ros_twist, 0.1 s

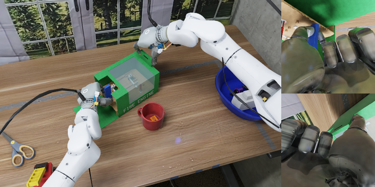R 724 -171 161, 21 -25 -94, -91 -41 -10, 66, tips -66 -125 235, -64 -207 236, -23 -142 136, -2 -144 133, 17 -151 126. L 651 24 54, 22 -35 -91, 90 43 5, 8, tips -73 154 215, -73 170 216, -45 148 126, -24 150 123, -4 157 116. Camera 39 67 852, 59 -17 -79, -28 -96 0

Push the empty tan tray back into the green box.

right_twist: {linear: {x: 0.001, y: -0.005, z: 0.001}, angular: {x: 0.00, y: 0.00, z: 0.00}}
right_gripper: {position: 0.022}
right_thumb: {thumb_x: 0.000, thumb_y: 0.000, thumb_z: 0.000}
right_index: {index_x: 0.000, index_y: 0.000, index_z: 0.000}
right_middle: {middle_x: 0.000, middle_y: 0.000, middle_z: 0.000}
right_ring: {ring_x: 0.000, ring_y: 0.000, ring_z: 0.000}
right_little: {little_x: 0.000, little_y: 0.000, little_z: 0.000}
left_twist: {linear: {x: -0.005, y: 0.001, z: 0.001}, angular: {x: 0.00, y: 0.00, z: 0.00}}
left_gripper: {position: 0.000}
left_thumb: {thumb_x: 0.000, thumb_y: 0.000, thumb_z: 0.000}
left_index: {index_x: 0.000, index_y: 0.000, index_z: 0.000}
left_middle: {middle_x: 0.000, middle_y: 0.000, middle_z: 0.000}
left_ring: {ring_x: 0.000, ring_y: 0.000, ring_z: 0.000}
left_little: {little_x: 0.000, little_y: 0.000, little_z: 0.000}
